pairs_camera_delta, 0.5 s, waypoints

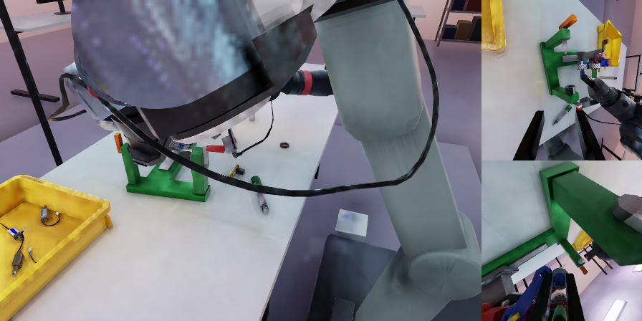R -140 -53 859, -78 62 10, -17 -7 -98, 16. L -162 -30 658, -1 33 94, 30 -90 32, 43. Camera 538, -1 -84 -54

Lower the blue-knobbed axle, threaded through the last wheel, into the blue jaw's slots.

R: position x=+1 y=-1 z=+4 rotation rx=+0.0 ry=+0.0 rz=+0.1 grip=-16 | L: position x=+0 y=+0 z=+0 grip=+1
